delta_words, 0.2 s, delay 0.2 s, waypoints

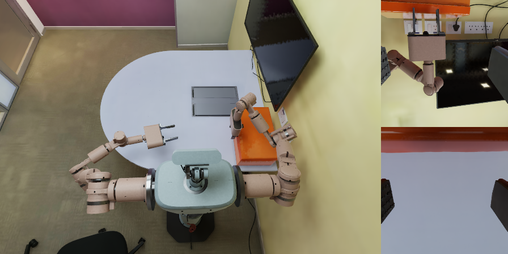R 305 1257 634, 5 100 0, 2 0 -100, 81. L -88 1175 591, 96 10 27, -28 0 96, 81. Camera 1413, 1 88 47, 100 -1 0

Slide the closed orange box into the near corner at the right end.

R left 9 up 23 tipaway 0 open 1 L right 0 tipleft 1 open 1
